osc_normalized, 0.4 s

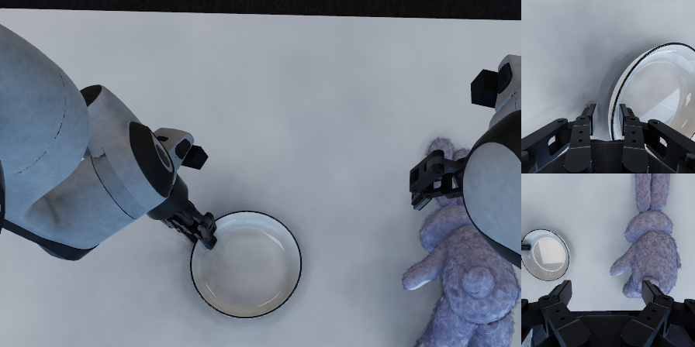R 354 -214 288, -1 15 -99, 0 -99 -15, 82. L 365 122 27, -15 -41 -90, -30 -85 44, 28. Camera 67 -24 880, 45 7 -89, 15 -99 0

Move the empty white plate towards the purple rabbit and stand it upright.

[-0.005, 0.001, -0.005, 0.000, 0.000, 0.000, -0.94, 0.049, 0.130, 0.326, 0.001, -0.005, -0.004, 0.05]
